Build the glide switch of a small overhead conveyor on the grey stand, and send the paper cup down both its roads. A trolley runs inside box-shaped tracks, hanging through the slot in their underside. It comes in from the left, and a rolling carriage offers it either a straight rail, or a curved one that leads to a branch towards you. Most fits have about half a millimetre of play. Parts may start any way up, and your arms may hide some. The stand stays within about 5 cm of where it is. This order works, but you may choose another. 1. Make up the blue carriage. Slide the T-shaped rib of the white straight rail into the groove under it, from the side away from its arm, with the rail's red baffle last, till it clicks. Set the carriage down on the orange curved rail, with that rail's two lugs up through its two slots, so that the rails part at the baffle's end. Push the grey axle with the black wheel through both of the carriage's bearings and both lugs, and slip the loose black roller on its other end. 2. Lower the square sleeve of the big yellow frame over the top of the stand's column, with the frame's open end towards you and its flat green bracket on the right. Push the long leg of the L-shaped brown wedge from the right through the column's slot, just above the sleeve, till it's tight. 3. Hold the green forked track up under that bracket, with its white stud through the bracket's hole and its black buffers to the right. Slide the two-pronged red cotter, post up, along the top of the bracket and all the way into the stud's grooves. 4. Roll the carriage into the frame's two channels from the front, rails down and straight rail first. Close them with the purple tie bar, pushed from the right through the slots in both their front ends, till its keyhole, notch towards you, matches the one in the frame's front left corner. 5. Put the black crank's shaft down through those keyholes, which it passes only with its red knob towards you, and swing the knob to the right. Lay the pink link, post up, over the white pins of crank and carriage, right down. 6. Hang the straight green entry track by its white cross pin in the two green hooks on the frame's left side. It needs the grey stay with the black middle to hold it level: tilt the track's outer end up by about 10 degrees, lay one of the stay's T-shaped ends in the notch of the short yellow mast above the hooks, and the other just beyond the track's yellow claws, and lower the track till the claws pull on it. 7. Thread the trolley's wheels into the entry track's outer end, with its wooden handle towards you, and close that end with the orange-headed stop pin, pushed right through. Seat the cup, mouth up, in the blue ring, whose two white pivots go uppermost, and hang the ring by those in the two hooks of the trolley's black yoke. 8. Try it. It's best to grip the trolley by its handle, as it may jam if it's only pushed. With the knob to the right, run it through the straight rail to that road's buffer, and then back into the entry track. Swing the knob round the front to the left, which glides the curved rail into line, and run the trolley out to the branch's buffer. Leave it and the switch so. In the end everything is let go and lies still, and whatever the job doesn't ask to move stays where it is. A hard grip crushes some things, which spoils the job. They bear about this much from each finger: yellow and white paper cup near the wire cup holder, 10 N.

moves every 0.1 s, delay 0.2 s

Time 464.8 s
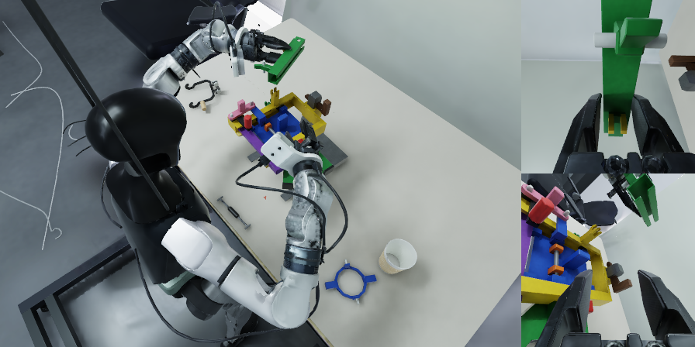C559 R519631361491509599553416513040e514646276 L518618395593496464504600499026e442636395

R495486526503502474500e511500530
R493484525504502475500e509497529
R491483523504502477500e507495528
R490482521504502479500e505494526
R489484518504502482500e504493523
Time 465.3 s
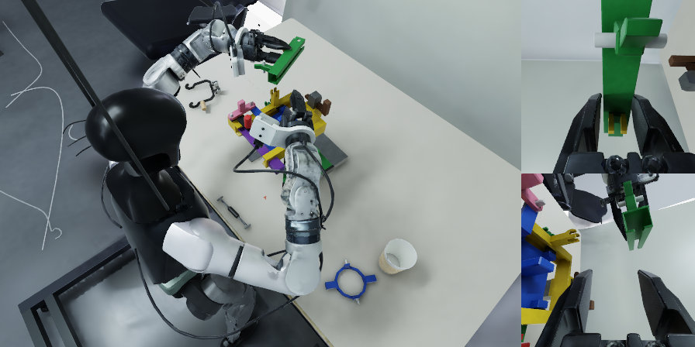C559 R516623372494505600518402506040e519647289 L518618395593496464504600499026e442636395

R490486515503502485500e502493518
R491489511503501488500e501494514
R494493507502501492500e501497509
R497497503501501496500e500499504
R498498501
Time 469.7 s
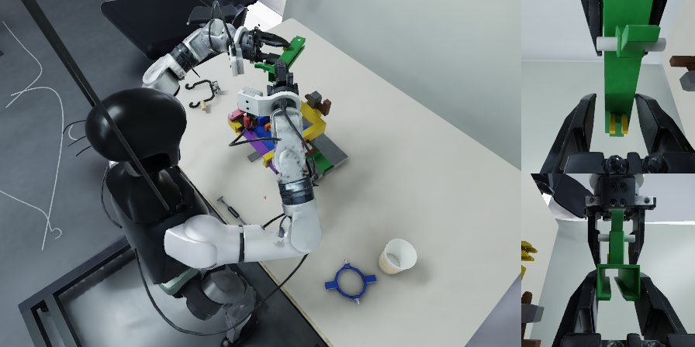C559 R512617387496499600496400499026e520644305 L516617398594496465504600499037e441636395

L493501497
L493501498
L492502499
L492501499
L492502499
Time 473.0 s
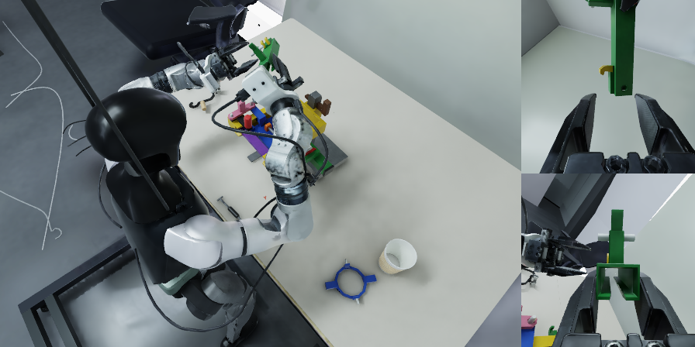C559 R504609382477487596577438511026e517650313 L498620401580443482551581471037e421651395

R494502500498496507490
R494503500498497507490
R494502500499496507490
R494502500499497507490
R494502500499497506490
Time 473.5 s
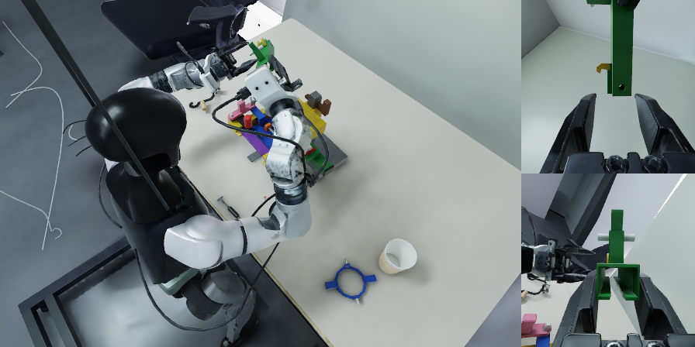C559 R503609381475486596584447514026e517651314 L498619401580443482551581471037e421651395

R496503500498498505490
R496504501499498502490
R496504501
R496504502
R496503502
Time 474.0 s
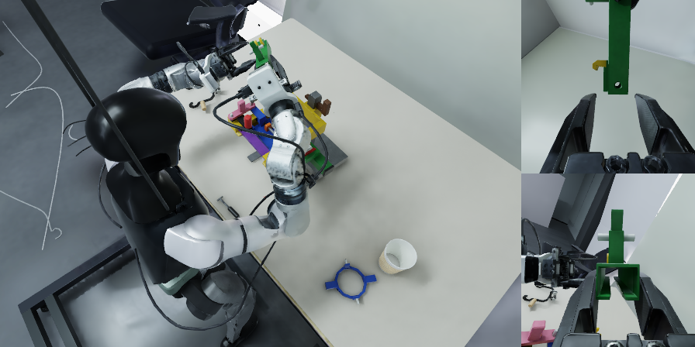C559 R503608381474485595587453516026e516651315 L498619401580443482551581472037e421651395

R496503502
R497503501
R499502501
hold
hold
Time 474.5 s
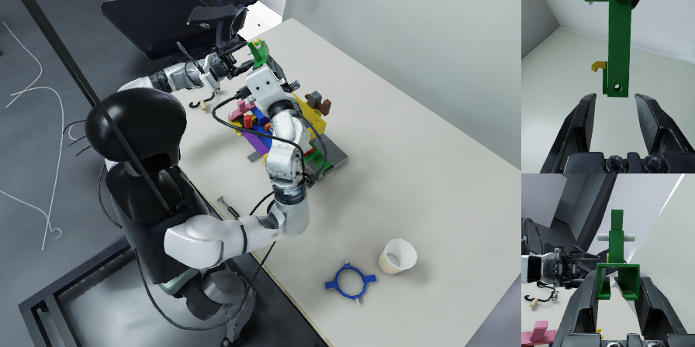C559 R502609381473485595586452517026e516651316 L498619401580443482551581472037e421651395

hold
hold
L505496498
L510492497
L514490496
L517491496
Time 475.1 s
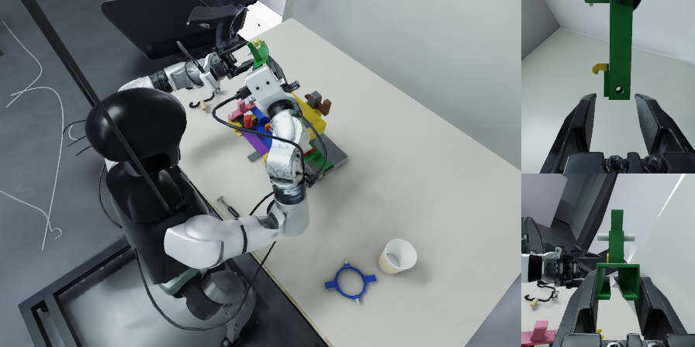C559 R502609381472485595586452518026e516652316 L499617400580443482552581473037e422650395

L514494498
L510497498
L506501501
L504502501
L502502500498501501463
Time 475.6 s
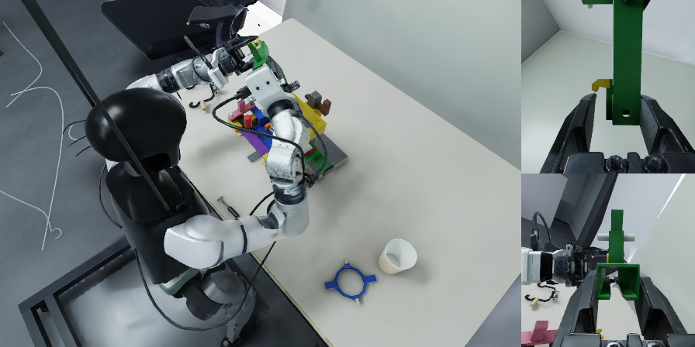C559 R502609381472485595586452518026e516652316 L504614399580443481551581473037e426650396

L501502501498501501463
L501501501498501500474
L501501501499501500474
L501500501499501500474
hold
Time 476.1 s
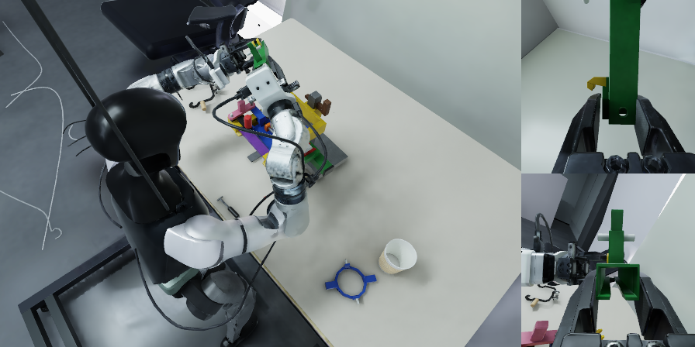C559 R502609382472485595586453518026e516652316 L504615399581444481550582472027e426650396

hold
hold
hold
R500500499500500500514
R501500500500500500513
R503501493500500500511
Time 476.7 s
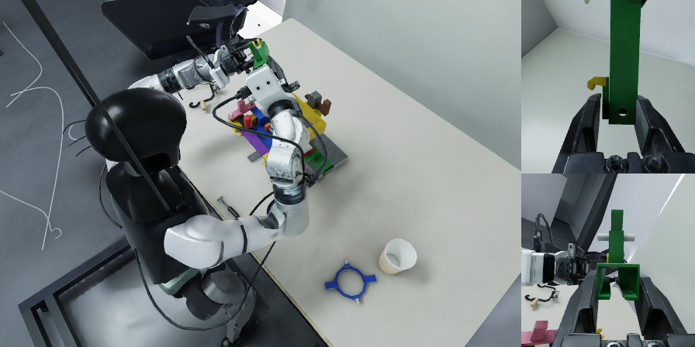C559 R502609382472485595586453518027e516652315 L504615399580444481550582471027e427650396

R505502489 L500500498
R505502486 L500500498
R502502491 L500500498
R503502493
R503502493
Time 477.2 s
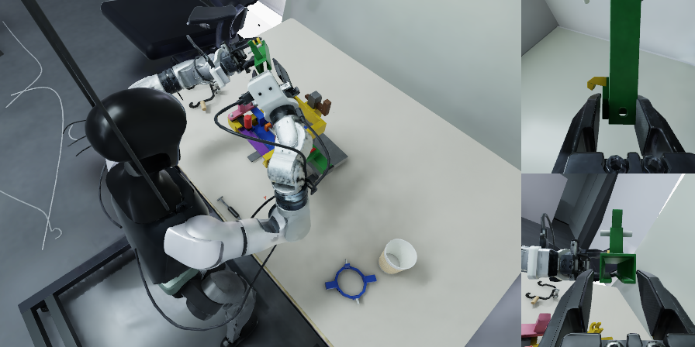C559 R503609378472485595586452517038e516653313 L504615399580444482550581471027e427650396

R504502492
R503503492
R503503492
R503502493
R502502496
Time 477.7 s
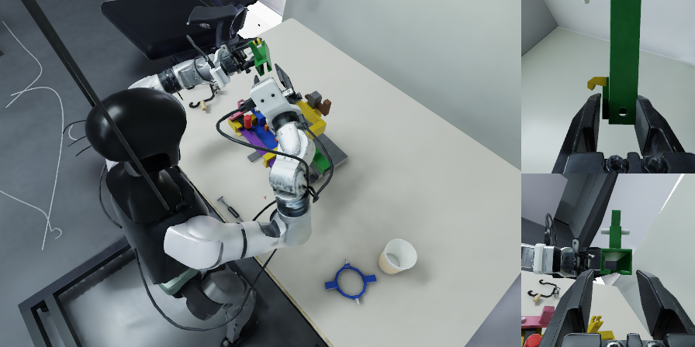C559 R504610374472484595586452517038e517653311 L505615399581444481550582471027e427650396

R502502499
R502502500
R502502500
R502502500
R502502501
R501502501
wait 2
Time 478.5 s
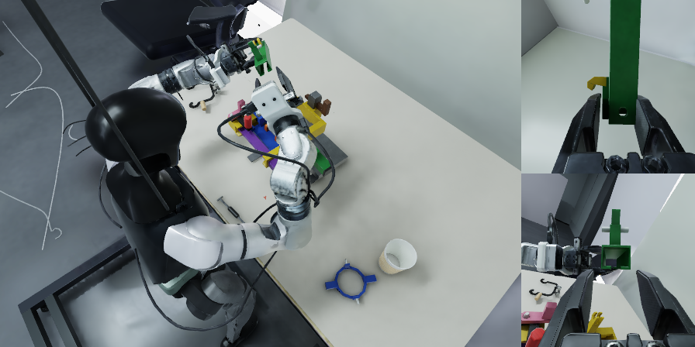C559 R504610373472485595586452517038e517654310 L505615399581444481550582471027e427650396

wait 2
L498499500
L497498500
L495497501
L493496500
L492496501
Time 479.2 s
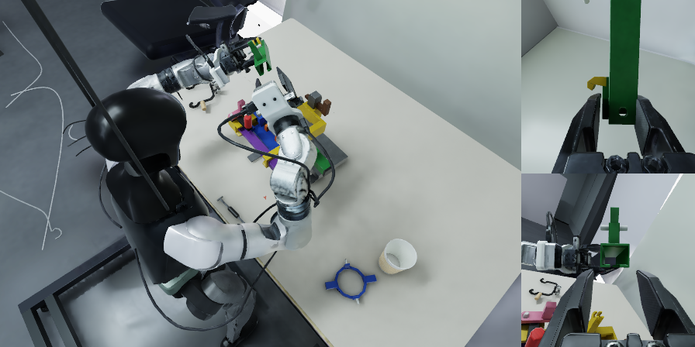C559 R505610373473485595586453517038e517654310 L504614400581444482550582472027e426650396

L492497501
L492497501
L491496501
R502502501497500495500 L491496502
R504504503495500490500 L491496503498499500490
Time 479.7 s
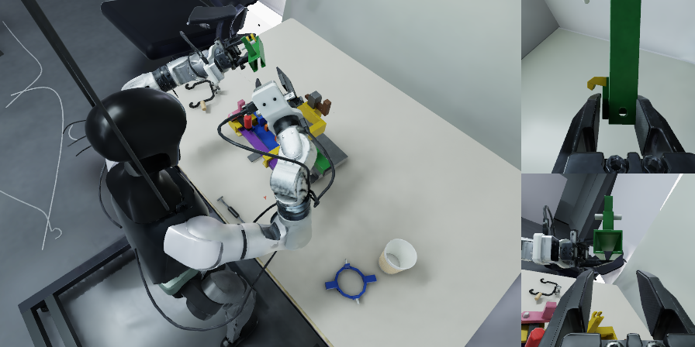C559 R505610373473485595586453517038e517652310 L500612400581444481551582472027e423648396

R505504513491500479500 L492498506497497501490
R506505523489501472500 L493499508497495503490
R511509526487502468500 L494500510497494503490
R516516525485504468500 L495501510497494503490
R520516523484505467500 L497504510498494503490
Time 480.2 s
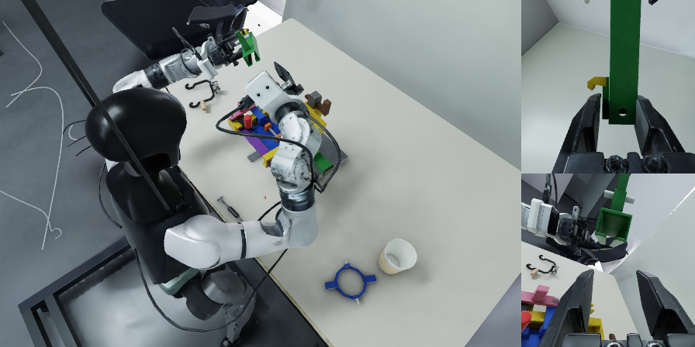C559 R505612379470506595568431526038e519644309 L497611403583446487550583474027e419646395

R521516522484505467500 L498505510499493503490
R524515518484505467500 L499507511500493504490
R526514515484506468500 L500509511501493504490
R521511511487505473500 L500510512501493504490
R518508509489504479500 L500511512501493504490
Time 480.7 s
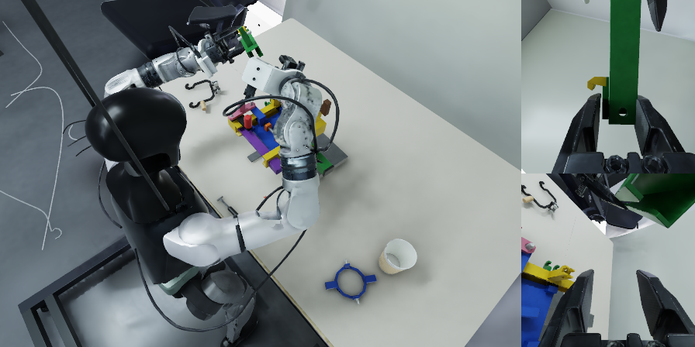C559 R512619388487540591530415542038e518632313 L496613407586449495548585478027e416644395

R511504504494503488500 L498517521503487507490
R506499501498502494500 L496524529505482510490
R503497499 L490531542508475515490
R502495499 L485535549510471517490
R502495499 L480536549512470518490
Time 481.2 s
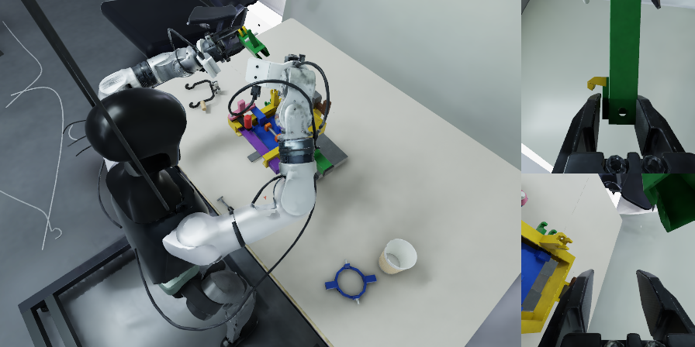C559 R516622391498551586516415550038e516628316 L494620417591459511542591493027e412642393

R502495499 L478536546512472519490
R501495499 L491540522510485521490
R500495499 L504545500507497522490
R500496499 L509542489504504520490
R500498499 L507537490503504516490
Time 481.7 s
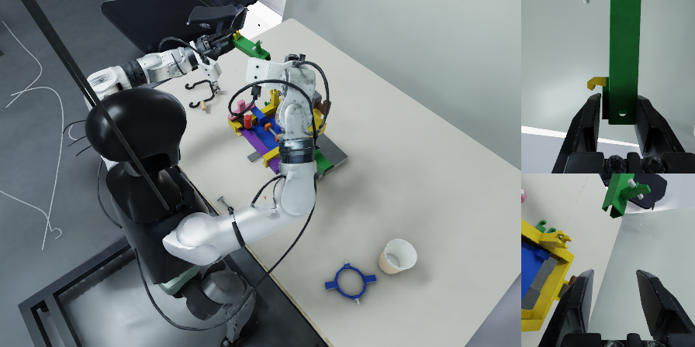C559 R517621391498550586515415550038e516627316 L489636431593481533513597518027e408639391

L503527493502503512490
L502522494502502510490
L501520495501502509490
L501519496501501508490
L500518496501501508490
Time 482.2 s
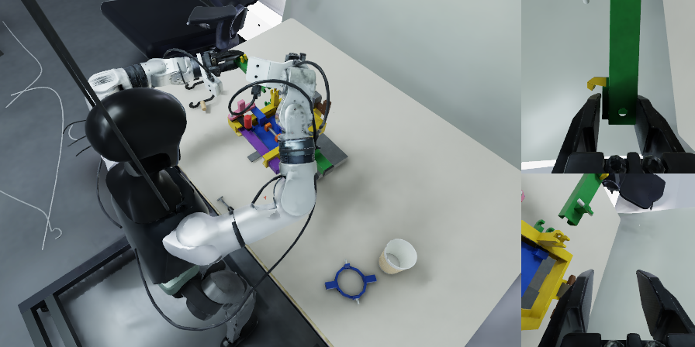C559 R517621390499550587515414549038e516627315 L491646427596496527498598521027e408640391

L500518496501501507490
L499518497501501507490
L499518497500501507490
L502515494500501506490
L504513492500501505490
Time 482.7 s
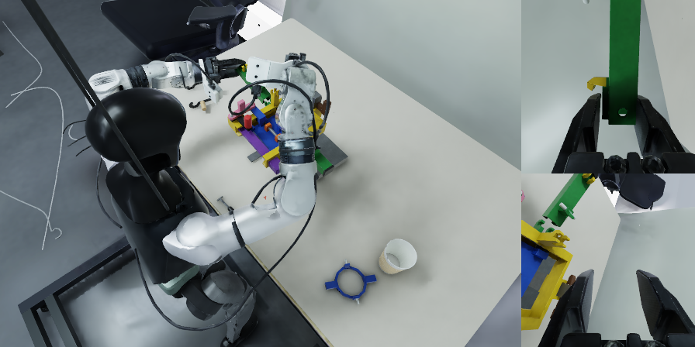C559 R517621390499550587515414549038e516627315 L491652425597504524490597523027e408640391

L504509493500500503490
L503506495
L501505497
L500505499
L499505501
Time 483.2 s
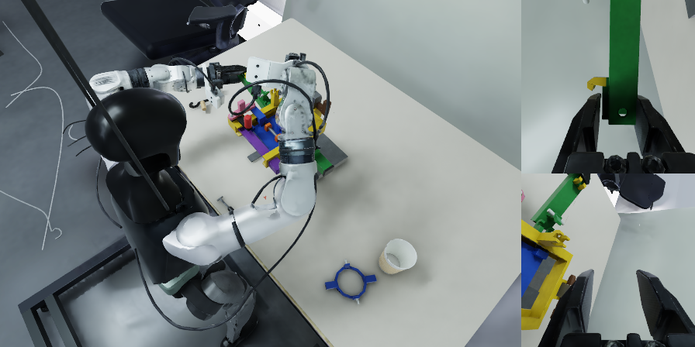C559 R517621390499550587515414549038e516627315 L493654422597507523488596524027e408640392

L499504502
L499505502
L499504502
L499503502
L499502502
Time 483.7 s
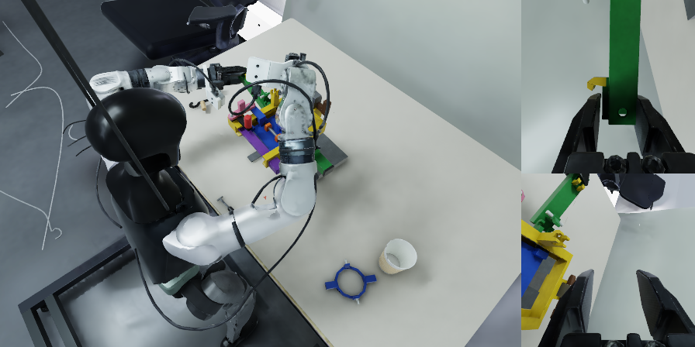C559 R517621390499550587515414549038e516627315 L493654421597507523487596523027e409640392

L499501502
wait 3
L500501499
L501501498500499501490
L501501498
L502500496
L501499497
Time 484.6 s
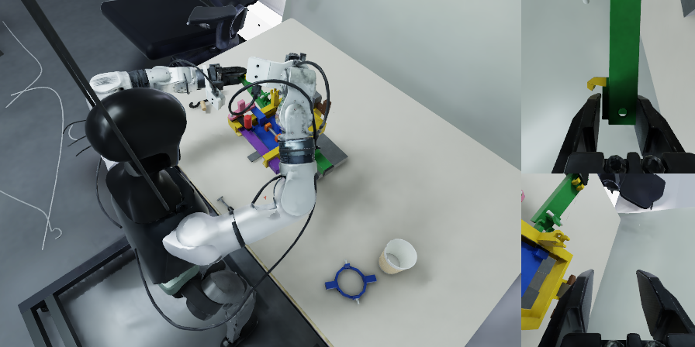C559 R517621390499550587515414549038e516627315 L493655422596509525485596523027e408640392

L501499498
L501499497
L501499497
L501499498
hold
hold
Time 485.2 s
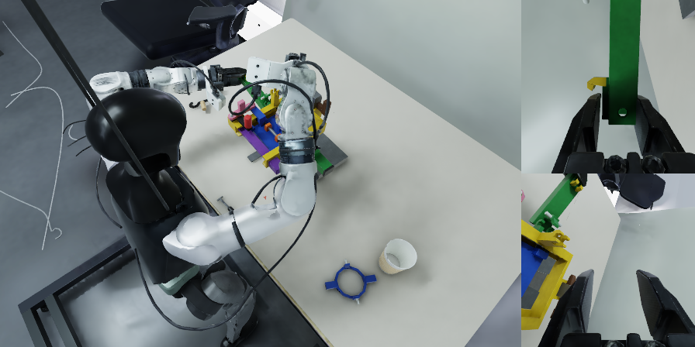C559 R517621390499550587515414549038e516627315 L493655422597509524485596523027e408640392

hold
L501498499
L501497499501501499490
L501498499
hold
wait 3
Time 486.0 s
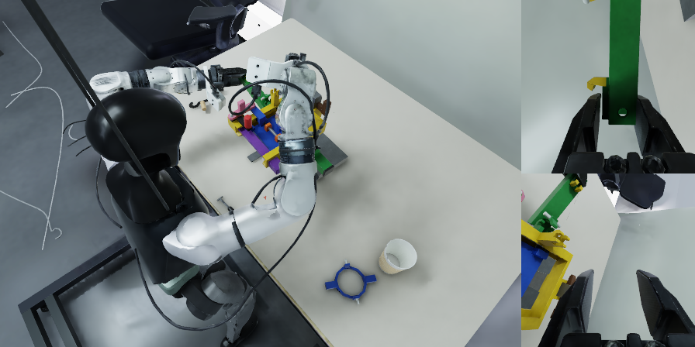C559 R517621390499550587515414549038e516627315 L494655421597508523486596524027e409640392

L500500502500499500490
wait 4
L501501499
L502501497499500500490
L503501497
L504501493
